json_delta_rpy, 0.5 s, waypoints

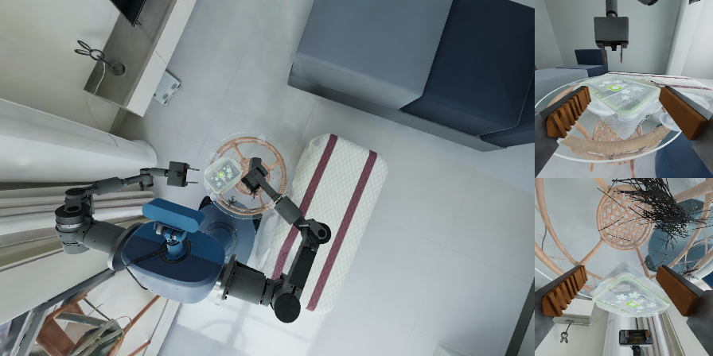R 393 -101 126, -5 25 -97, -98 -21 0, 67. L 277 185 109, 21 -98 1, -98 -21 0, 65. Camera 359 -211 1168, 3 1 -100, 32 -95 0

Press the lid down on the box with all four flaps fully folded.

{"right": {"position": {"x": -9.6, "y": 24.8, "z": -14.2}, "rotation": {"roll": -0.1, "pitch": 0.0, "yaw": 0.7}, "grip": 1.00}, "left": {"position": {"x": 2.8, "y": -12.1, "z": -13.2}, "rotation": {"roll": 0.0, "pitch": 0.0, "yaw": 0.5}, "grip": 0.98}}
